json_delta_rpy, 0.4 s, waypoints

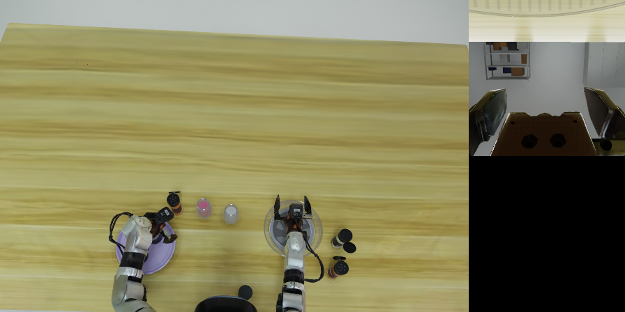R 422 -190 114, 98 1 -20, -1 100 0, 80. L 313 206 82, 27 -35 -89, 71 70 -6, 80. Camera 21 -2 1218, 44 0 -90, 5 -100 2

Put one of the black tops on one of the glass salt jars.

{"left": {"position": {"x": -21.1, "y": 56.2, "z": 17.3}, "rotation": {"roll": 8.8, "pitch": 5.8, "yaw": 3.6}}}
